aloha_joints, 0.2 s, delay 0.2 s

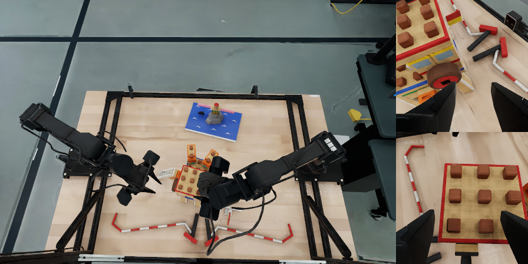R joints 26 109 106 -51 27 30, -141 12 250, 18 67 -73, 97 -23 2, 59. L joints -26 61 52 -34 -4 12, -137 166 221, -28 -68 -68, -82 53 -19, 32. Camera -307 13 1034, 42 1 -91, 2 -100 0
[-0.462, 1.068, 0.906, -0.586, -0.068, 0.207, 0.40, 0.461, 1.900, 1.843, -0.888, 0.468, 0.521, 0.73]

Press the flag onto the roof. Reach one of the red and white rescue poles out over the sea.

[-0.531, 1.234, 1.058, -0.709, -0.117, 0.286, 0.40, 0.503, 1.860, 1.792, -0.875, 0.501, 0.566, 0.73]
